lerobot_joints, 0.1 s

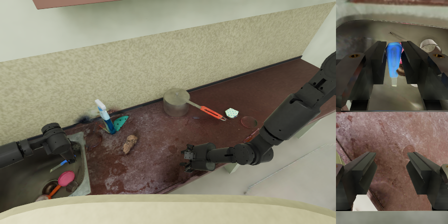R joints -2 93 108 95 -13 -31 -76, 458 -70 161, 37 40 -84, 93 -14 34, 40. L joints -113 -55 149 -88 -22 79 12, 516 514 53, 15 25 -96, -86 -45 -25, 19. Torso joints 266. Base. Camera 119 2 855, 67 0 -74, 0 -100 0
{"right_j1.pos": -2.3, "right_j2.pos": 92.6, "right_j3.pos": 107.9, "right_j4.pos": 95.3, "right_j5.pos": -13.0, "right_j6.pos": -30.9, "right_j7.pos": -75.6, "right_grip.pos": 52, "left_j1.pos": -112.9, "left_j2.pos": -55.3, "left_j3.pos": 148.9, "left_j4.pos": -88.2, "left_j5.pos": -22.0, "left_j6.pos": 78.9, "left_j7.pos": 11.9, "left_grip.pos": 24, "t1.pos": 265.9, "forward.pos": 0.0, "left.pos": 0.0, "turn_left.pos": 0.0}

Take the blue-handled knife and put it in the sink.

{"right_j1.pos": -2.3, "right_j2.pos": 92.6, "right_j3.pos": 107.9, "right_j4.pos": 95.3, "right_j5.pos": -13.0, "right_j6.pos": -30.9, "right_j7.pos": -75.6, "right_grip.pos": 54, "left_j1.pos": -113.0, "left_j2.pos": -55.8, "left_j3.pos": 151.1, "left_j4.pos": -76.9, "left_j5.pos": -22.1, "left_j6.pos": 70.1, "left_j7.pos": 26.5, "left_grip.pos": 14, "t1.pos": 265.9, "forward.pos": 0.0, "left.pos": 0.0, "turn_left.pos": 0.0}
